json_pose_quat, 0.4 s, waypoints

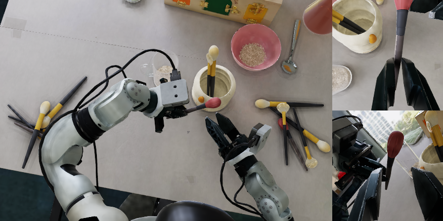R 289 -7 154, 65 76 5, 57 -45 -69, 34. L 295 66 136, 17 -68 -71, -93 -35 11, 9. Camera 91 54 908, 24 6 -97, 25 -97 0
{"right": {"position": [0.289, -0.007, 0.154], "rotation": [0.525, -0.688, -0.033, -0.500], "gripper": 0.034}, "left": {"position": [0.295, 0.066, 0.136], "rotation": [0.255, 0.772, -0.511, 0.281], "gripper": 0.009}}

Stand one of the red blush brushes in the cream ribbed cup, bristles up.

{"right": {"position": [0.285, -0.005, 0.151], "rotation": [0.540, -0.679, -0.005, -0.497]}, "left": {"position": [0.292, 0.059, 0.135], "rotation": [0.263, 0.772, -0.507, 0.277], "gripper": 0.000}}
